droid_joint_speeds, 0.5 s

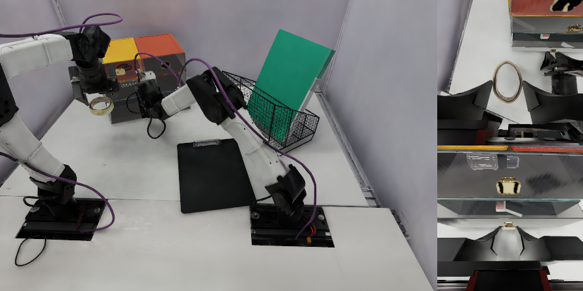R joints 52 142 103 16 29 10, 458 164 53, 87 35 -34, 38 -93 3, 35. L joints -15 79 69 -50 -25 -31, 319 282 177, 56 29 -78, 41 -91 -4, 73. Camera -437 -137 637, 76 3 -65, 4 -100 0

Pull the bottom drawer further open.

[0.11, -0.33, -0.63, 0.26, 0.11, 0.06, 1.00, 0.00, 0.00, 0.00, 0.00, 0.00, 0.00, 0.65]
